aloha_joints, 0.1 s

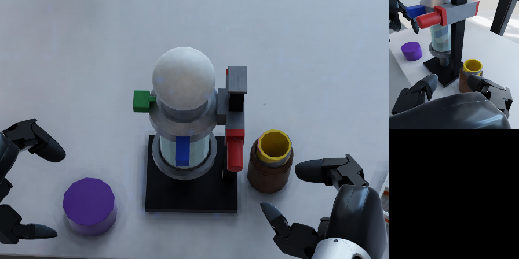R joints -15 -25 25 -9 33 46 -56, 332 -95 95, 59 67 -45, 76 -65 2, 44, tips -16 48 128, -17 102 125, -50 35 57. L joints -22 28 -9 23 21 9 -18, 339 157 67, 0 -71 -70, 100 2 -1, 78, tips 14 35 126, 14 124 135, 44 38 56. Camera 4 -1 863, 46 1 -89, 2 -100 0
[-0.383, 0.497, -0.157, 0.401, 0.369, 0.162, -0.312, 0.82, 0.014, 0.035, 0.126, 0.014, 0.124, 0.135, 0.044, 0.038, 0.056, -0.261, -0.434, 0.440, -0.161, 0.575, 0.802, -0.975, 0.47, -0.016, 0.048, 0.128, -0.017, 0.102, 0.125, -0.050, 0.035, 0.057]

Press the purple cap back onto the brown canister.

[-0.383, 0.497, -0.157, 0.401, 0.369, 0.162, -0.312, 0.88, 0.014, 0.035, 0.127, 0.014, 0.123, 0.135, 0.044, 0.038, 0.056, -0.478, -0.430, 0.489, 0.204, 0.541, 0.806, -0.839, 0.78, -0.017, 0.041, 0.129, -0.018, 0.108, 0.126, -0.050, 0.035, 0.057]
